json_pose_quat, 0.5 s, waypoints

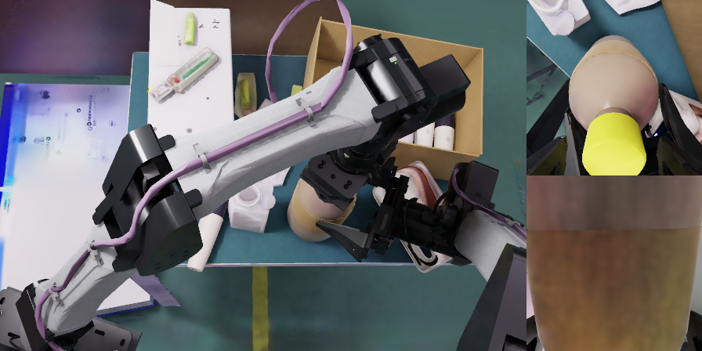R 296 -81 123, 8 98 -19, -100 8 1, 89. L 296 -70 188, 0 -1 -100, 93 -38 0, 57. Camera 4 0 863, 36 4 -93, 31 -95 8
{"right": {"position": [0.296, -0.081, 0.123], "rotation": [0.466, -0.522, 0.567, 0.434], "gripper": 0.089}, "left": {"position": [0.296, -0.070, 0.188], "rotation": [0.006, 0.829, 0.558, -0.004], "gripper": 0.057}}

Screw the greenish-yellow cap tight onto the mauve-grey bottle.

{"right": {"position": [0.297, -0.081, 0.127], "rotation": [0.472, -0.523, 0.561, 0.434]}, "left": {"position": [0.296, -0.065, 0.188], "rotation": [-0.001, 0.828, 0.561, -0.003]}}
